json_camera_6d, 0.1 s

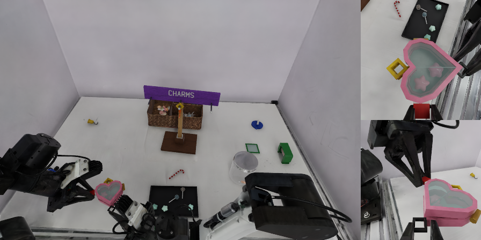R -173 246 547, -90 -27 35, 43 -62 65, 16. L -251 201 560, 57 46 68, 34 63 -70, 16. Camera 691, 2 -74 -67
{"right": {"position": [-0.173, 0.246, 0.547], "rotation": [-0.043, -0.734, -0.677, 0.434, -0.624, 0.649], "gripper": 0.016}, "left": {"position": [-0.251, 0.201, 0.560], "rotation": [0.751, -0.629, -0.200, 0.339, 0.627, -0.701], "gripper": 0.016}}

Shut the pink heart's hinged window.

{"right": {"position": [-0.173, 0.246, 0.547], "rotation": [-0.043, -0.734, -0.678, 0.432, -0.625, 0.650], "gripper": 0.004}, "left": {"position": [-0.252, 0.210, 0.569], "rotation": [0.755, -0.624, -0.202, 0.331, 0.629, -0.704], "gripper": 0.014}}
